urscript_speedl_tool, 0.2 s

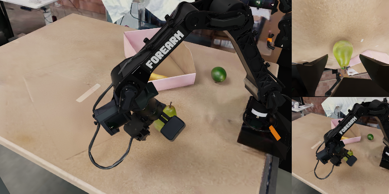R 55 504 535, 33 79 52, -70 -16 69, 79. Camera 579, 2 63 78, 100 -3 0

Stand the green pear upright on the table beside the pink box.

speedl(in_tool([0.000, 0.002, -0.198, 0.00, 0.00, 0.00]), a=5)
rq_move(0)
